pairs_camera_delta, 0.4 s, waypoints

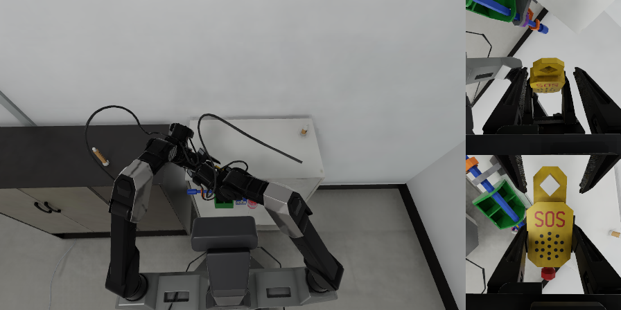R -28 78 912, -2 -15 99, 49 -86 -12, 47. L -69 51 924, 75 33 57, 48 -87 -14, 52. Camera 958, 1 -52 -86

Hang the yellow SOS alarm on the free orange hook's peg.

R: rotation rx=-0.1 ry=+0.0 rz=+0.1 grip=-46 | L: position x=+7 y=+4 z=+7 rotation rx=+0.0 ry=-0.6 rz=+0.2 grip=-40
